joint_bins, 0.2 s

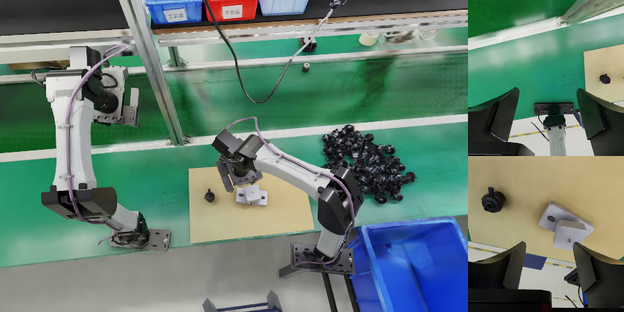R joints 57 105 87 -62 4 28, 190 -13 112, 16 11 -98, 48 -88 -2, 71. L joints 11 86 110 -88 6 10, 274 351 300, 44 -3 -90, 0 -100 3, 87. Camera -149 -7 947, 47 3 -88, 10 -100 2

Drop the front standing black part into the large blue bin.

137 147 153 121 126 124 210 128 128 128 128 128 128 255
